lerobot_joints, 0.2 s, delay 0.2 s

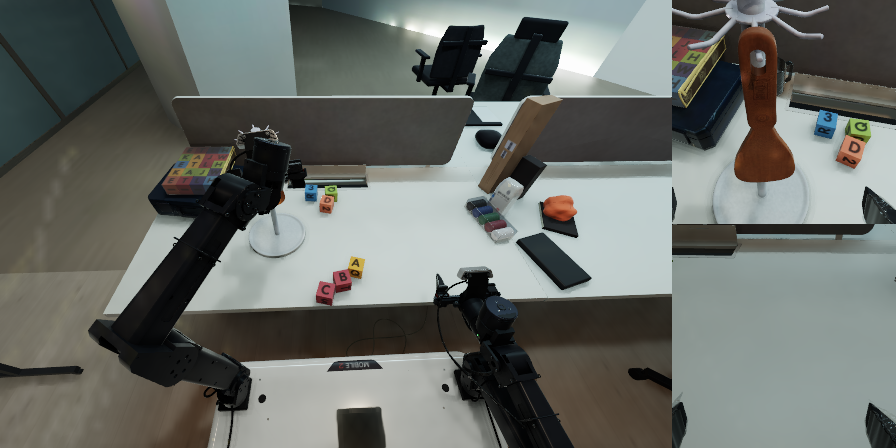R joints 6 7 8 -14 4 0, 238 -287 135, 97 4 -24, 4 -100 0, 85. L joints -31 81 103 -51 -37 -21, 383 205 390, 89 16 -44, 19 -98 4, 86. Camera -123 72 783, 66 -4 -75, -4 -100 2
{"right_j1.pos": 6.2, "right_j2.pos": 6.7, "right_j3.pos": 8.1, "right_j4.pos": -13.6, "right_j5.pos": 3.8, "right_j6.pos": 0.4, "right_grip.pos": 96, "left_j1.pos": -31.2, "left_j2.pos": 81.3, "left_j3.pos": 103.1, "left_j4.pos": -51.1, "left_j5.pos": -37.2, "left_j6.pos": -21.3, "left_grip.pos": 98}

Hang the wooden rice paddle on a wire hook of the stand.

{"right_j1.pos": 6.2, "right_j2.pos": 6.7, "right_j3.pos": 8.1, "right_j4.pos": -13.6, "right_j5.pos": 3.8, "right_j6.pos": 0.4, "right_grip.pos": 97, "left_j1.pos": -33.7, "left_j2.pos": 79.9, "left_j3.pos": 103.1, "left_j4.pos": -54.0, "left_j5.pos": -39.9, "left_j6.pos": -23.4, "left_grip.pos": 100}
